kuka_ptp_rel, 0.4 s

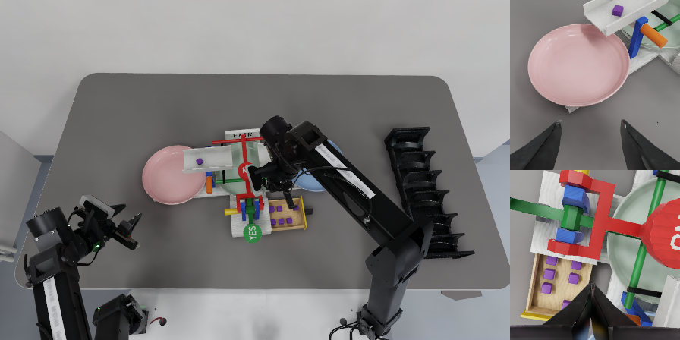R joints 35 112 107 -77 -12 -72, 316 -43 165, -1 21 -98, 95 31 6, 0. L joints 30 49 40 -48 44 47, 240 303 172, 67 -37 -65, -49 -87 -1, 44. Camera 16 7 896, 43 -1 -90, 1 -100 1

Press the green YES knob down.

R: PTP_REL {A1 16.31, A2 -5.52, A3 -5.51, A4 -1.60, A5 6.06, A6 -5.43}
L: GRIP(44.1)
